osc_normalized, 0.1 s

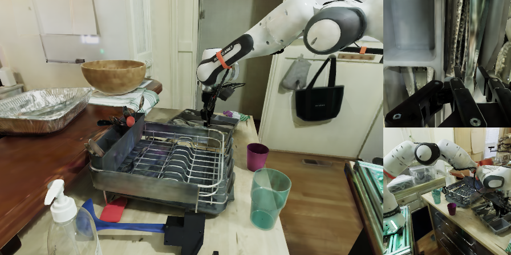R 699 -272 35, 0 0 -100, 1 100 0, 23. Camera 385 621 465, 37 -82 -44, -91 -42 3

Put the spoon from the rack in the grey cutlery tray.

[-0.003, 0.000, 0.005, 0.000, 0.000, 0.000, 0.47]
